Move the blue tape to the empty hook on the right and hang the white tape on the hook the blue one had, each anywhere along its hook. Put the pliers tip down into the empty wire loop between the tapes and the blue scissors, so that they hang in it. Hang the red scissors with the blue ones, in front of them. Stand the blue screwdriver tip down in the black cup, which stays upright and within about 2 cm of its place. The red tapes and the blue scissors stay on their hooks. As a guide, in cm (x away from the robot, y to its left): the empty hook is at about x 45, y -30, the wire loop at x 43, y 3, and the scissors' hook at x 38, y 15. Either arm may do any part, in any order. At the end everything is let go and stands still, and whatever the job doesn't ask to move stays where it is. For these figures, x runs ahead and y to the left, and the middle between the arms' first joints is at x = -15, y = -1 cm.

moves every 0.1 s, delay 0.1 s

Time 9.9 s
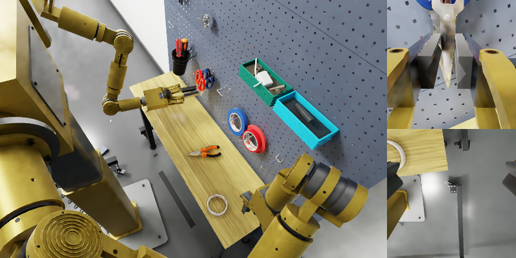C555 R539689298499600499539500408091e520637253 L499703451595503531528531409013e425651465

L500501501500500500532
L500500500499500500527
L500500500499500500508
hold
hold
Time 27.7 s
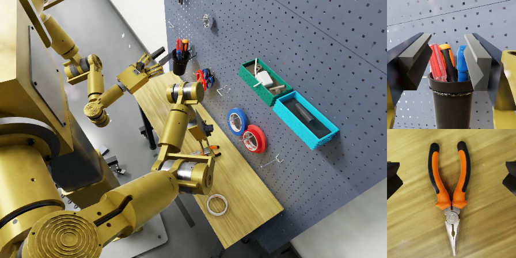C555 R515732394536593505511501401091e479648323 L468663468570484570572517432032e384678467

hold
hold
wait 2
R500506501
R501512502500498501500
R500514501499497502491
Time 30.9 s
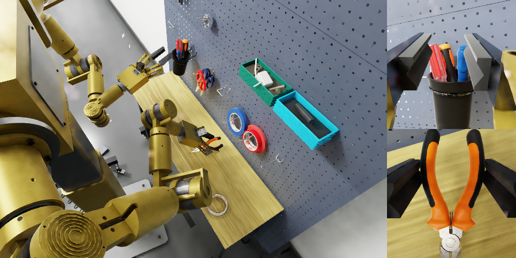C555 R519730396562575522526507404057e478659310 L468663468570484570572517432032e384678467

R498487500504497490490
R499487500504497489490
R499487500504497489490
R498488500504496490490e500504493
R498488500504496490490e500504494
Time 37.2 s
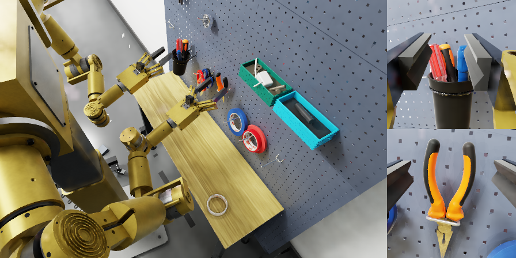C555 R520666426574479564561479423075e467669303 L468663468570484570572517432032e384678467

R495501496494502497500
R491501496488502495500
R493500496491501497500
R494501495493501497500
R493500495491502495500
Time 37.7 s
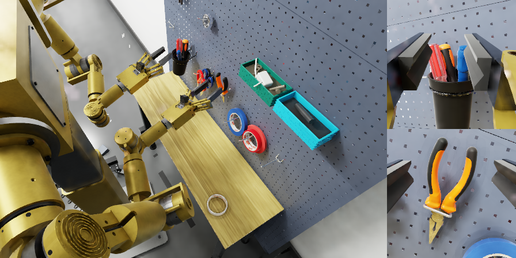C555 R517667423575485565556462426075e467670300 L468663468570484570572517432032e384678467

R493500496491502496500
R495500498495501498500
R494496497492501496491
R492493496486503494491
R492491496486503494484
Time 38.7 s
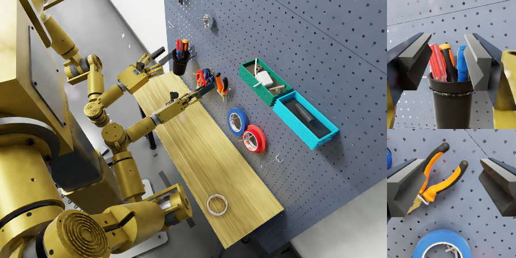C555 R511663419578495562540428444053e465671299 L468663468570484570572517432032e384678467

hold
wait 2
R505513495494502497500e497502498
R517547482480506490500e493506491
R527583464466509483500e489511482
R529600450458509481500e486513477
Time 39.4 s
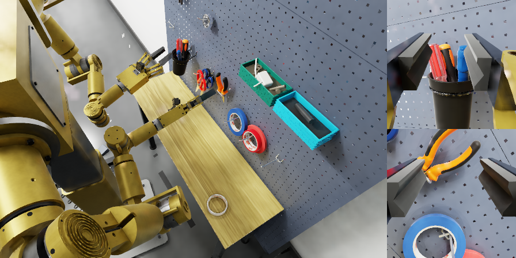C555 R514675414581499559528413459053e464672297 L468663468570484570572517432032e384678467

R522592448460507484500e486511478
R512561461474504490500e491507485
R504526483490502496500e496503494
R500506497
hold
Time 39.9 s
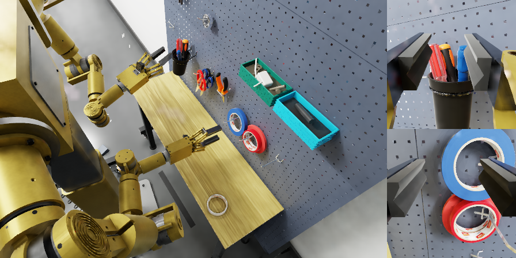C555 R523707397587507550506400504053e459676289 L468663468570484570572517432032e384678467

hold
hold
R506501501
R511502503
R513501504
R514502503
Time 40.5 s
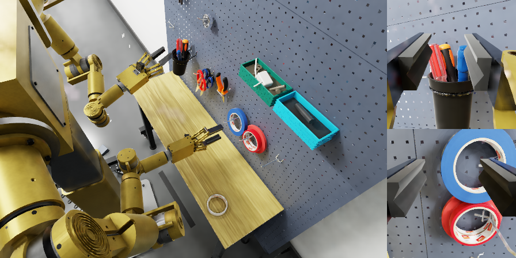C555 R525707398587507550506400503053e460676290 L468663468570484570572517432032e384678467

R514502503500500500493
R513501504500500500493
R513501503500500500494
R514502503
R514502504
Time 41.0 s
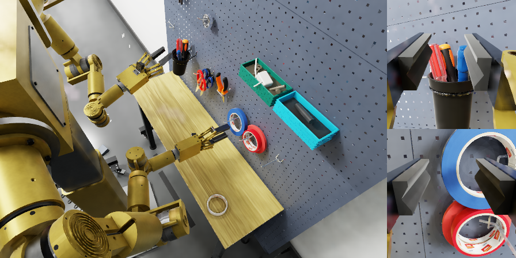C555 R532708400586507550506400503045e463675292 L468663468570484570572517432032e384678467

R513501504
R512500505
R511500505
R511500506
R511500506
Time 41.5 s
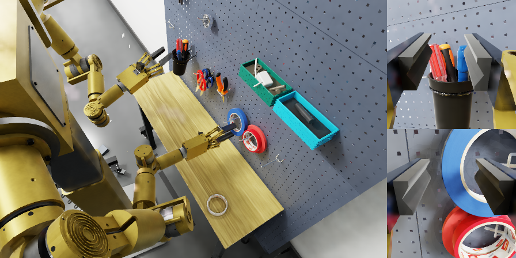C555 R538709402586507550506400504045e466673294 L468663468570484570572517432032e384678467

R506499504500501500460
R501499501500501500460
R499500500500500500469
R500501500500500500477
R501501500500500500477
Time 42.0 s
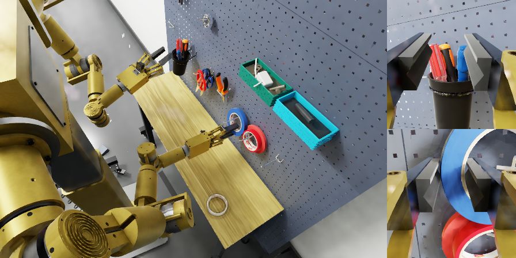C555 R540709403587507549506400504024e466672297 L468663468570484570572517432032e384678467

R500500500500500500477
R496496498
R492494496
R489495494
R488497493
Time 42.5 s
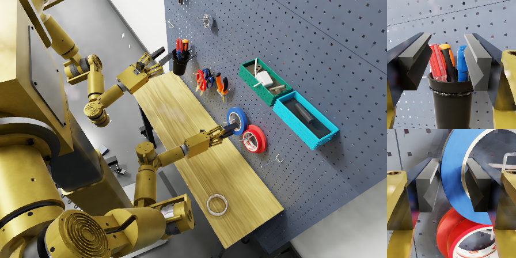C555 R539707402587507549506400503024e466673295 L468663468570484570572517432032e384678467

R488498493
R488498493
R488499493
R488498493
R488498493
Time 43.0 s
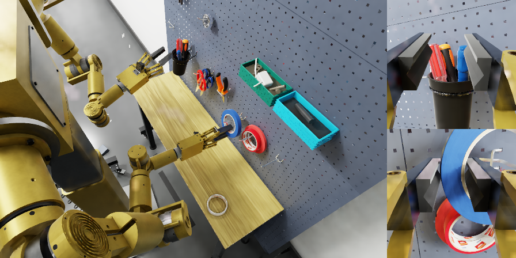C555 R534705399587507548506400503024e465675291 L468663468570484570572517432032e384678467

R489498494
R493499497
R494499497
R492498495
R492499495
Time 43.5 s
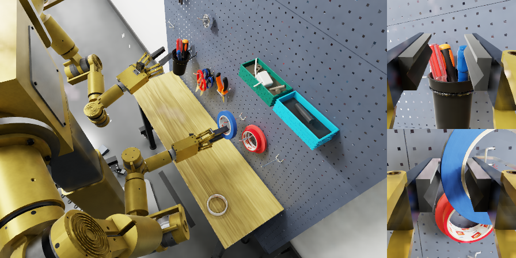C555 R528704396587507548507400503024e463676288 L468663468570484570572517432032e384678467

R494499496
R494498497500499499490
R494497497
R495498497
R494495497501499498490
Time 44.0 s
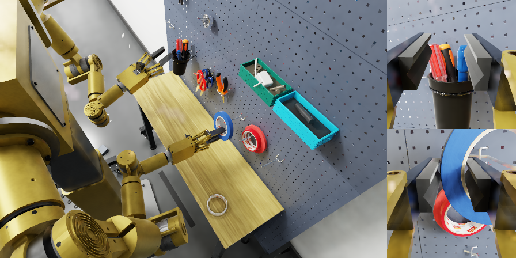C555 R525703394587506549506400503024e462677286 L468663468570484570572517432032e384678467

R492491496502498497490
R492491495502498497490
R492491495502499497490
R495496497
hold
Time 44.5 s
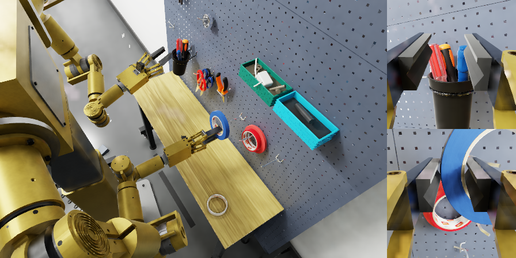C555 R521698392586500551500400500024e463678283 L468663468570484570572517432032e384678467

hold
hold
R502499497500499500490e506499496
R506498488502498499490e521497490
R512499475504497498490e537493482
R520500463503496497490e551487475
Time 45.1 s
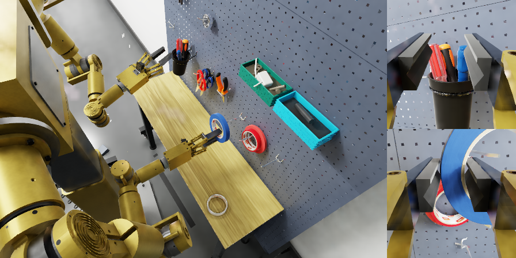C555 R522698387585499553500400497024e468676279 L468663468570484570572517432032e384678467

R529503449502496497490e559479469
R537505436500497498490e561472465
R542504429497499498490e557466465
R543501429496501498490e547466468
R536499439496502498490e535470474
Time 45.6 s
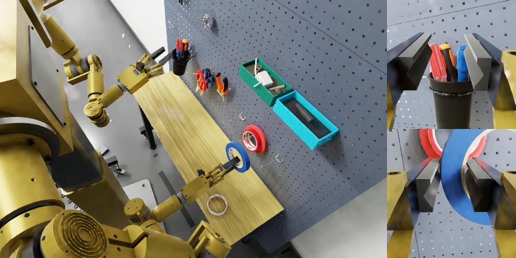C555 R539701357583497556499400495024e495665265 L468663468570484570572517432032e384678467

R524497460497501498490e521480484
R510498485e509491493
R503499497
hold
hold
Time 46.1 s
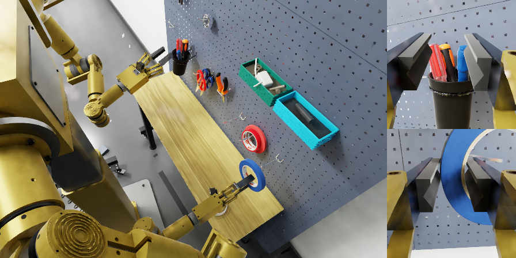C555 R547701342584497555498400499024e504657258 L468663468570484570572517432032e384678467

hold
R504500504
R509500507
R511499508500501499490
R511499508
R511501508
R511502507
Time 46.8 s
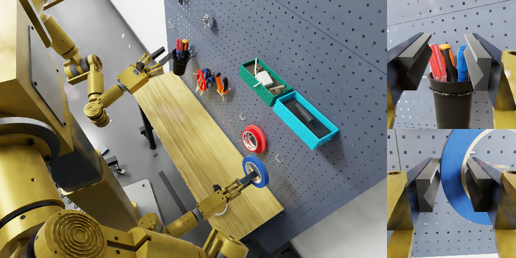C555 R551701346583497555497400499024e504657260 L468663468570484570572517432032e384678467

R511503506
R511504506
R510505506
R510505506
R511505506
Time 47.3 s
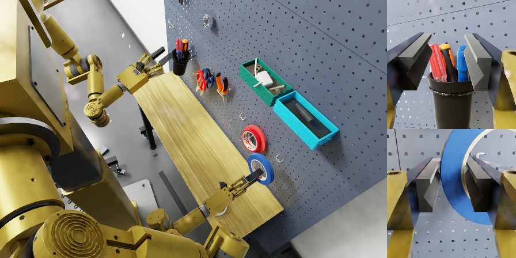C555 R556703350583497555497400499024e505657263 L468663468570484570572517432032e384678467

R511505507
R509505506
R507505504
R506505503
R506506504
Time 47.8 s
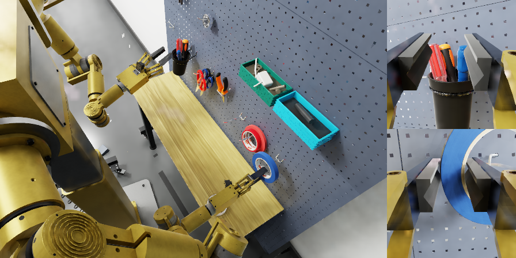C555 R561706353583497555497400499024e504657265 L468663468570484570572517432032e384678467

R503504502500500499519
R500501500500500500520
R499501500500500500518
R500500500500500500505
hold
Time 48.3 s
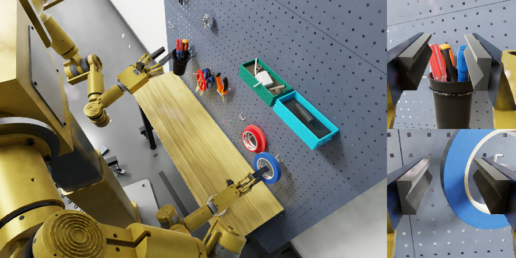C555 R563707353583496555496400498042e503658266 L468663468570484570572517432032e384678467

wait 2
R496500498
R491500494
R489501493
R489501493
R494501496
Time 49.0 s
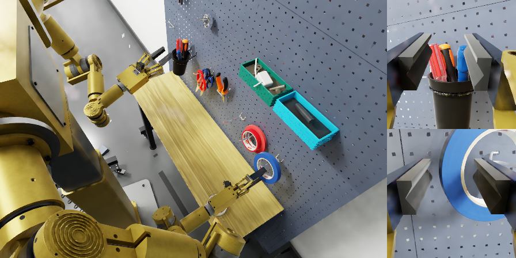C555 R560707351584496554497400498042e503658265 L468663468570484570572517432032e384678467

R495501496501503503500
R493501495502504506500
R493501498502502505500
R495499497502504505500
R494499496502506507500
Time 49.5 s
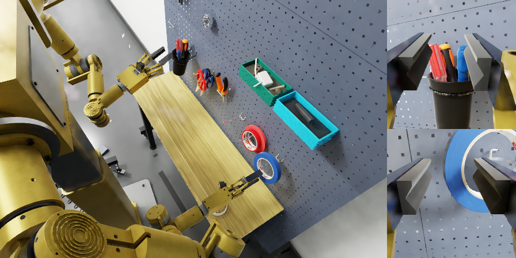C555 R556707350585500552502400496042e502659264 L468663468570484570572517432032e384678467

R494499497502505508500
R496499499502503505500
R496495498503505507505
R493493496503508512505
R493490497504508513508
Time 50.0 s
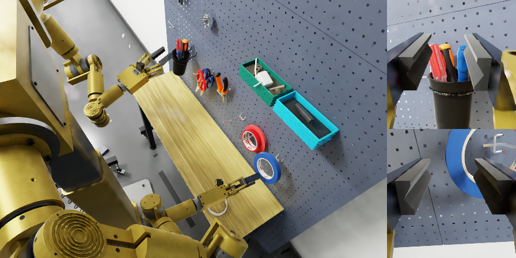C555 R553707346590512541517402492044e503658265 L468663468570484570572517432032e384678467

R494489497505508512506
R495492498504506509505
R497494500503504506500
R499497500501502503500
hold
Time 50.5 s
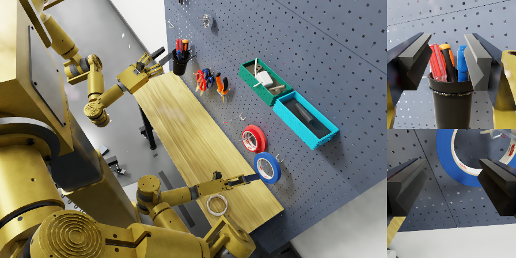C555 R550704345591526532532407483051e505656267 L468663468570484570572517432032e384678467

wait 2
Re500500500
R502503498500503502500e498502501
R504506494501506505500e496504503
R504509491502509507500e494506503
R504513489502511508500e492508505
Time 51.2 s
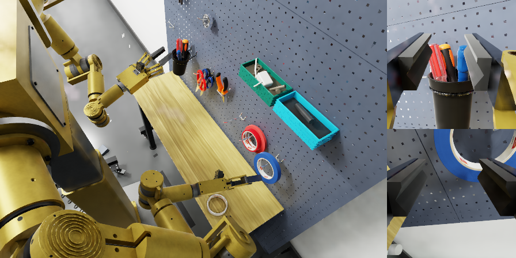C555 R552705343592530526536409480051e504656268 L468663468570484570572517432032e384678467

R501517487503513511500e491509506
R499519485503515513500e490509507
R496522485504516515500e488510508
R492524487504516517500e488510508
R488525487505517518500e487510509
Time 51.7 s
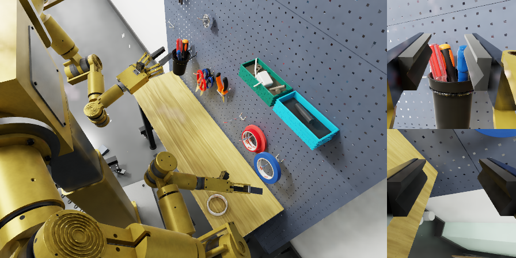C555 R552715335586551504549421464051e499661272 L468663468570484570572517432032e384678467

R482525489506517519500e487510509
R478524492506516520500e487510509
R475522496507516521500e487509509
R472520499508515521500e488508509
R471517503509514520500e489508507
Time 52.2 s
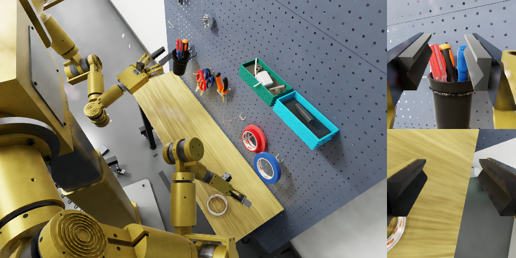C555 R541728331560580489560447440051e493666276 L468663468570484570572517432032e384678467

R472513506510513520500e490507507
R474509508510512519500e490507506
R476505509509511517500e491506506
R479502511509509515500e493505505
R482500510509508513500e493504503
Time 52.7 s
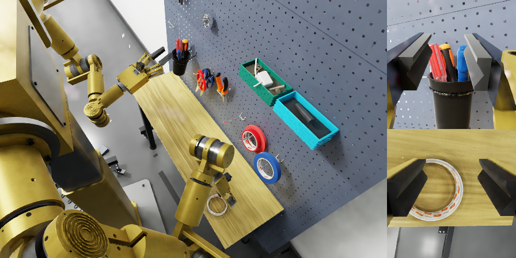C555 R526733335526596495557480420051e488669280 L468663468570484570572517432032e384678467

R486499508508507511500e494504502
R489498507506505508500e496503502
R493498506505504506500e497502502
R496499503503502503500e498501501
Re499501500
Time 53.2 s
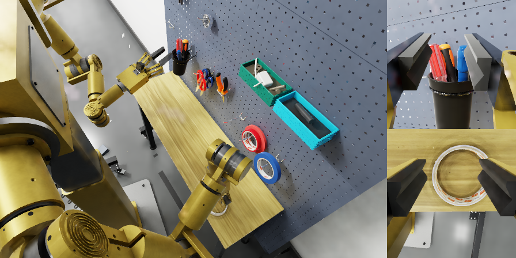C555 R520733338510599505551499414051e486671281 L468663468570484570572517432032e384678467

hold
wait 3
R496504502500500500496
R492508504
R493506503
R493506503500500501495
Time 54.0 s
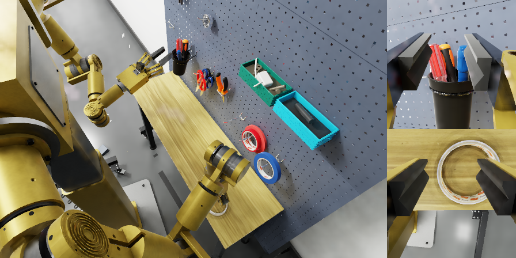C555 R518734339509599505551500414048e484672281 L468663468570484570572517432032e384678467

R491508504500500500495
R493505502
R494507502
R494510503
R494512502
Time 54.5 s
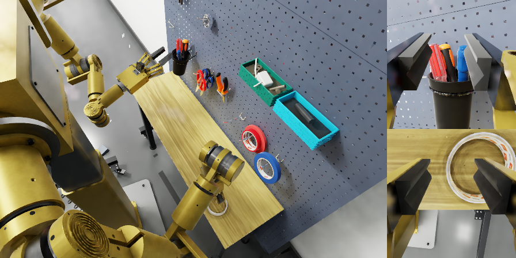C555 R516737341509599506551500414043e482673281 L468663468570484570572517432032e384678467

R497513501
R499513501
R500513500
R499508500e502499497
R499502499500500501460e504499498
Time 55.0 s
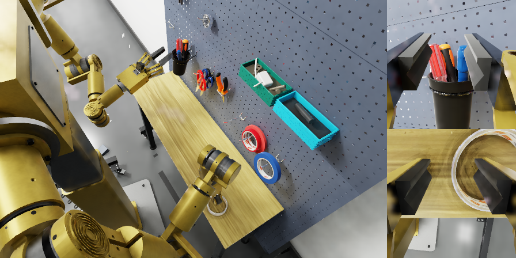C555 R514744342509599506550500414043e479674281 L468663468570484570572517432032e384678467

R501500499500500500460
R501500500500501500471
R500500500500500500491
R500500500500500500495
R500500500500500500495
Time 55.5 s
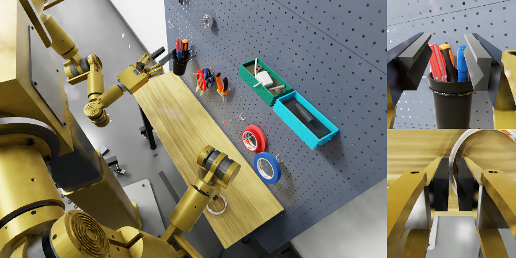C555 R513745342508599506551500414007e479674280 L468663468570484570572517432032e384678467

R500499500500500500495
R500494500
R501489500
R501486500
R501486501
R501486501
R500486501
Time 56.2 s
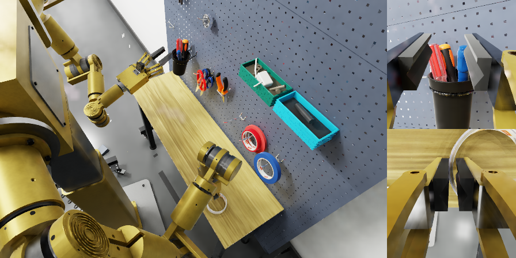C555 R513739341508600505551500414007e481673281 L468663468570484570572517432032e384678467

R501486501
R501486501
R501492501
R501498501
hold
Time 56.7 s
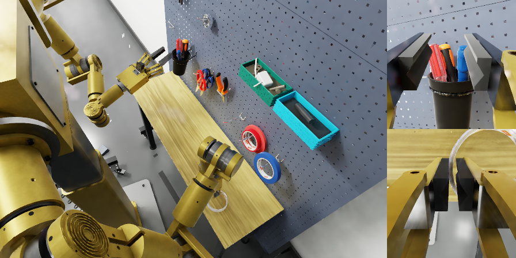C555 R513734341508600505551500414007e483672283 L468663468570484570572517432032e384678467

hold
R500500501499500499495e499500502
R501501505499501496495e496500505
R502501512499501492495e492501507
R502500518499501488495e489501511
R503495527500500484495e486501514
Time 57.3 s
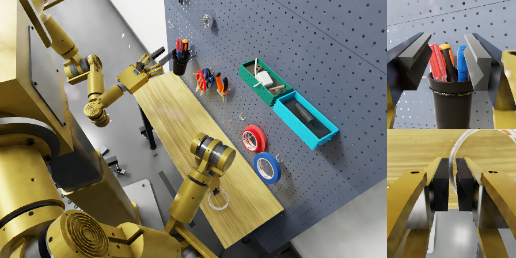C555 R515734344517598503548494412007e481672285 L468663468570484570572517432032e384678467

R503488535502499481495e484501516
R502478544506498479495e483500517
R500468552509497478495e482499517
R495458557513496478495e482498518
R490449560515495479495e484498516
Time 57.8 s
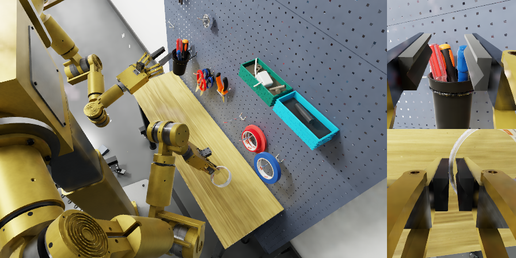C555 R518723365553584513544486411006e473672293 L468663468570484570572517432032e384678467

R485443558516495480495e485497516
R481442553517494483495e487497513
R479448544515494487495e490498510
R482458531512495490495e493498508
R487474519508497494495e496499504
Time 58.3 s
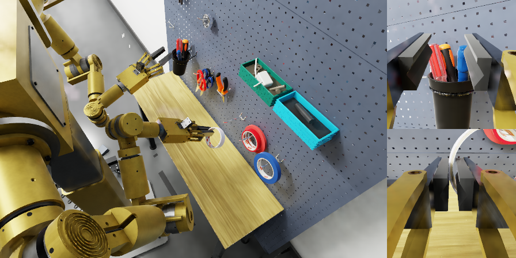C555 R511695392573556539549498413006e466671299 L468663468570484570572517432032e384678467

R494490507503499498495e498499502
R499497502
hold
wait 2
R503499502503500495495
R507500504505500490495
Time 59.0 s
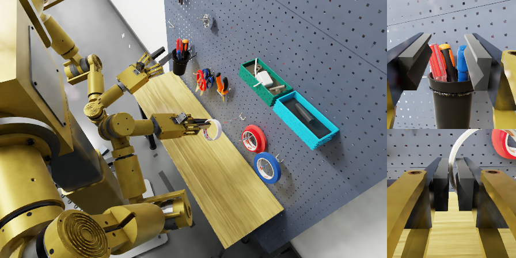C555 R509690396575549544550501413006e465671299 L468663468570484570572517432032e384678467

R509504504506499487495
R510504505508499485495
R510505503507500484495
R509505503506500485495
R509506505504500489495
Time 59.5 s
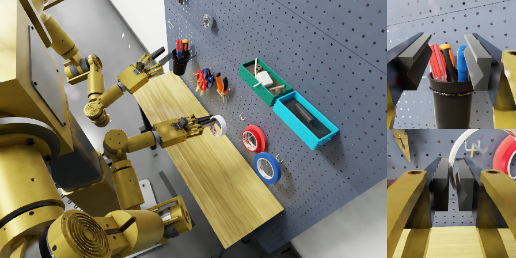C555 R515689399584521550550502414006e465674293 L468663468570484570572517432032e384678467

R510506506502500493495
R511505506501499497495
R511505506
R507502503
R506502504
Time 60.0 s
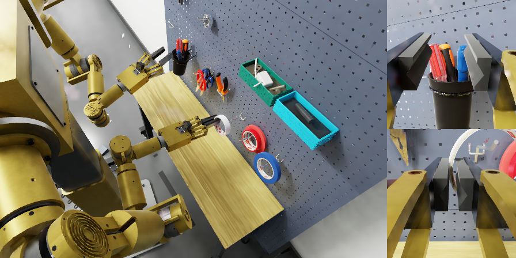C555 R519692402585512551552500414006e465674293 L468663468570484570572517432032e384678467

R510504506
R507502504
R506502504
R509504506
R507501504
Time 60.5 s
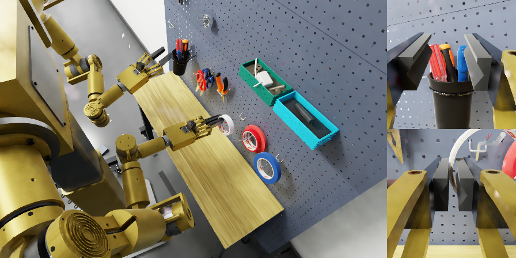C555 R523694404585512551552500414006e467673294 L468663468570484570572517432032e384678467

R506502503
R507504505
R507505504
R506505504
R503503502500500500525
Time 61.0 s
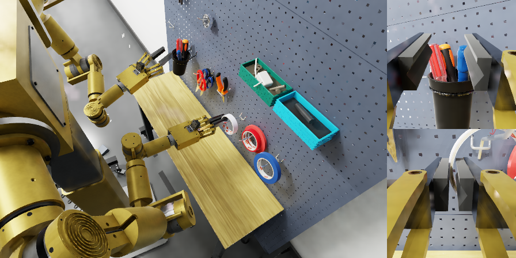C555 R527696406585511551552500414006e468672296 L468663468570484570572517432032e384678467

R500500501500500500525
R500499501500500500520
hold
hold
hold
